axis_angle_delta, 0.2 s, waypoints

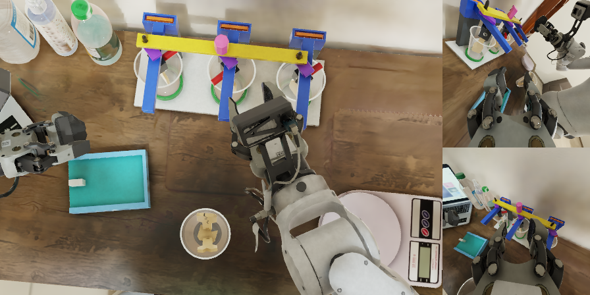R 425 -11 257, 82 51 -26, 53 -85 0, 45. L 345 226 189, 39 -90 -17, -60 -39 70, 34. Camera 227 -1 1007, 16 2 -99, 14 -99 0

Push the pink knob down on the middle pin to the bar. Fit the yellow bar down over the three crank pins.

right position: -0.3 -0.5 0.6; rotation: 0.23 -0.91 -0.36 0.9; gripper: 4.5
left position: 0.0 0.0 0.0; gripper: 3.6
